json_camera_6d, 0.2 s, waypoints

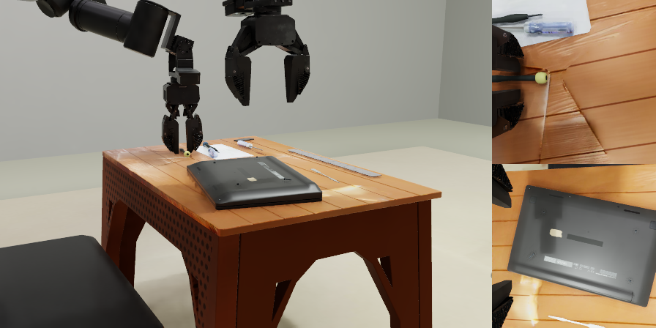R 40 -98 1012, 1 98 22, 88 -12 46, 82. L -156 -39 1400, 1 98 21, -95 7 -29, 22. Camera 284, -1 -98 -22
{"right": {"position": [0.040, -0.098, 1.012], "rotation": [-0.478, -0.187, 0.858, 0.878, -0.115, 0.465], "gripper": 0.082}, "left": {"position": [-0.156, -0.039, 1.400], "rotation": [0.300, 0.202, -0.932, -0.954, 0.071, -0.292], "gripper": 0.022}}

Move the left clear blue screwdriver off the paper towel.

{"right": {"position": [0.040, -0.098, 1.012], "rotation": [-0.479, -0.186, 0.858, 0.878, -0.114, 0.466], "gripper": 0.082}, "left": {"position": [-0.148, -0.059, 1.395], "rotation": [0.302, 0.203, -0.931, -0.953, 0.073, -0.293], "gripper": 0.024}}
